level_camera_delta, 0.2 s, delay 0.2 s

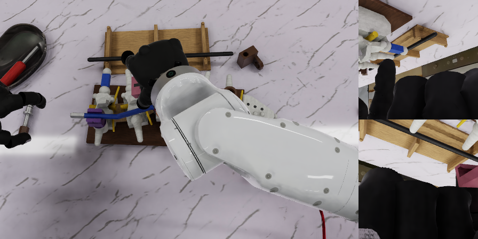R -72 549 274, -42 91 2, 3 4 -100, 33, tips -20 -118 210, -10 -159 203, -24 -125 103, -9 -127 94, 10 -120 89. L -288 576 222, 52 86 -5, 36 -17 92, 47, tips -17 128 201, -8 182 195, -15 136 94, 0 135 82, 16 127 79. Camera 700, -2 93 36, 100 2 0

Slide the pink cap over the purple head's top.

R397515470494506525486t499500500i500500500 L500500500500500500503t500500500i500500500
